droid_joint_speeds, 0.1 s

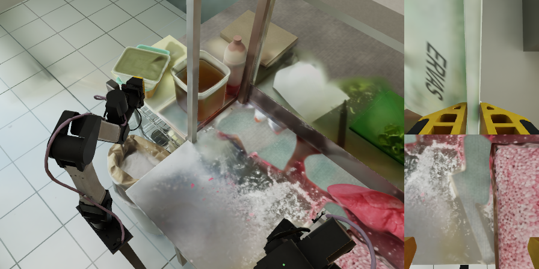R joints -13 76 98 -83 -6 -11, 277 -274 317, 51 0 -86, 0 -100 0, 94. L joints 34 98 36 59 4 -90, 388 482 185, 86 51 -4, 4 2 100, 9. Camera -11 -244 1056, 38 39 -84, 72 -70 0

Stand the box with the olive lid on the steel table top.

[0.00, 0.00, 0.00, 0.00, 0.00, 0.00, 0.00, 0.02, -0.10, -0.10, 0.00, 0.02, 0.00, 1.00]
